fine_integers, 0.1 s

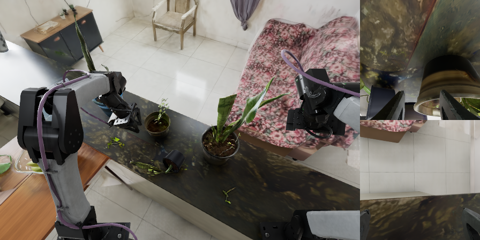R 288 -398 201, 23 -53 -82, -42 -81 41, 89. L 371 210 86, -9 -40 -91, 99 -14 -4, 32. Camera -42 41 692, 59 0 -80, -1 -100 0
28842,-39791,20053,25484,-4855,4582,8897,37106,21010,8567,21506,18809,-4960,3192

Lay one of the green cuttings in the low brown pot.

28847,-39768,20030,25497,-4867,4604,8960,36505,24693,9627,23194,17040,-2970,2466
